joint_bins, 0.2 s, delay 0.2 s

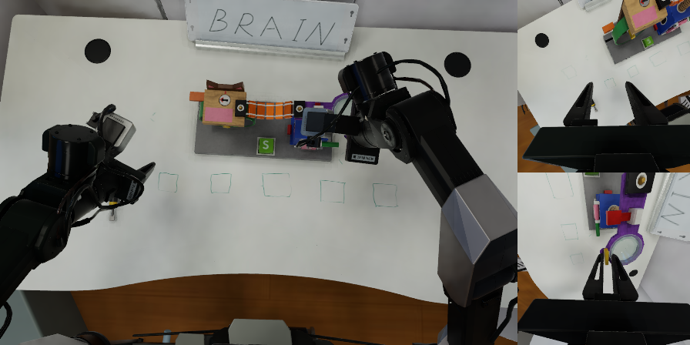R joints 26 126 -119 63 -3 -60, 406 -142 182, 22 10 -97, 97 -9 21, 18. L joints -14 91 -56 16 -5 10, 339 228 205, 51 -25 -83, -43 -90 0, 60. Camera 195 14 951, 17 1 -99, 3 -100 0

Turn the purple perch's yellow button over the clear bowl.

128 128 127 129 128 128 46 128 128 128 128 128 128 157
